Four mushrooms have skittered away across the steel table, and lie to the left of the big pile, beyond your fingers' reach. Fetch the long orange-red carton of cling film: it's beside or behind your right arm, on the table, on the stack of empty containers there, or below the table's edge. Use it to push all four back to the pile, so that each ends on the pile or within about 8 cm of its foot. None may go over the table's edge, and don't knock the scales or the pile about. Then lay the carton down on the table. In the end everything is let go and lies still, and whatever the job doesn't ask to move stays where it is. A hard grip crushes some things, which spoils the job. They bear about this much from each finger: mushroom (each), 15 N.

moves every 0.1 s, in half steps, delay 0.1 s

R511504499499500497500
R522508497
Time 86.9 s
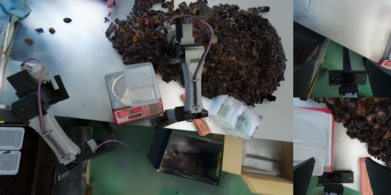C578 R542689337484588545595501532087 L413690288482588544593501537087

R549516492495500490500
R570526486493500485500
R553518487496498488500
R558516480496496486500
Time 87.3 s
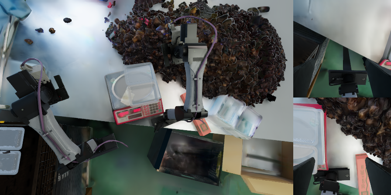C578 R549693337488590542595498530087 L413690288482588544593501537087

R569516473497496484500
R581518467496496482500
R583520463493494483500
R580520458491492482500
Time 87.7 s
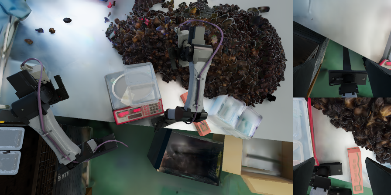C578 R560697334494592538595494529087 L413690288482588544593501537087

R579522455489492482500
R576522450489490483500
R576522446489490483500
R573522443489490483500
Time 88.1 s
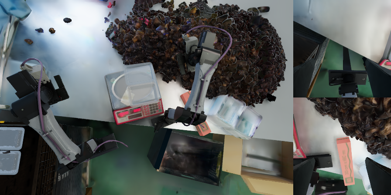C578 R573702328500595531595490530087 L413690288482588544593501537087

R566522436488490485500
R563522433487490487500
R561522432487490489500
R556524428486488491500
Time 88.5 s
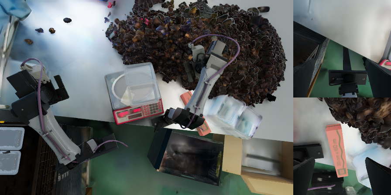C578 R584706318504597524594488531087 L413690288482588544593501537087

R551524426486488493500
R545524425485486495500
R538526420485486495500
R532528418484486497500
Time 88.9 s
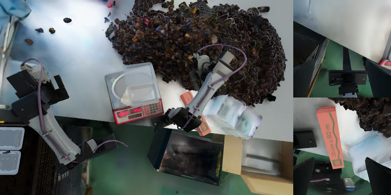C578 R593711307506599516594489533087 L413690288482588544593501537087

R531526417484486499500
R524528417485486501500
R519534415486486504500
R511534419486484504500
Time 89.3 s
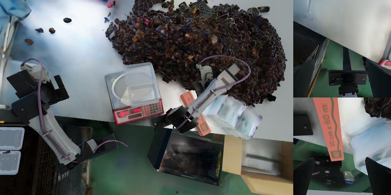C578 R598717294504600508593494535087 L413690288482588544593501537087

R507544430489484502500
R503550442490484503500
R502550450493488502500
R503530467496490501500
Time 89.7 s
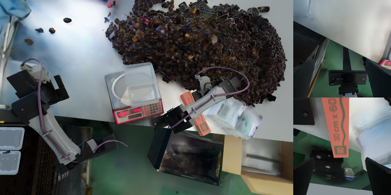C578 R599725283499600501592501539087 L413690288482588544593501537087

R500526481499492497500
R500528487499492496500
R498532487
R498528487
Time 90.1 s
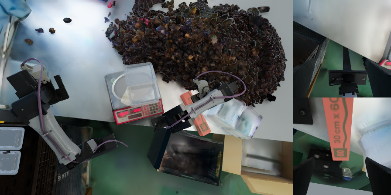C578 R599731281498600500591501542087 L413690288482588544593501537087

R498522489
R497516490
R499514491
R499514491
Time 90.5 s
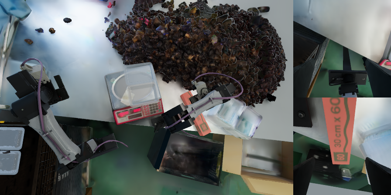C578 R599735280498600500590502543087 L413690288482588544593501537087

R498516493
R498514493
R498508493
R498504493
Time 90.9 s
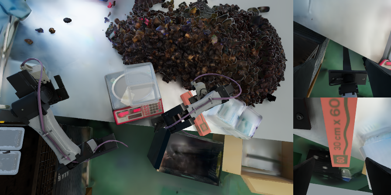C578 R599737280498600500590502543087 L413690288482588544593501537087

R500500494
R500500494
R500500494
R500500494
R499500496
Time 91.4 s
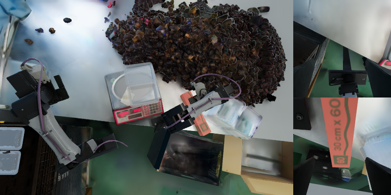C578 R599738280498600500590501543087 L413690288482588544593501537087

hold
hold
hold
hold
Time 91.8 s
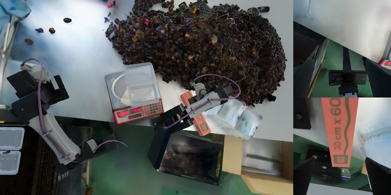C578 R599738279499600500590501543087 L413690288482588544593501537087

R501512498
R501526496
R500552494
R501570492
R497560490
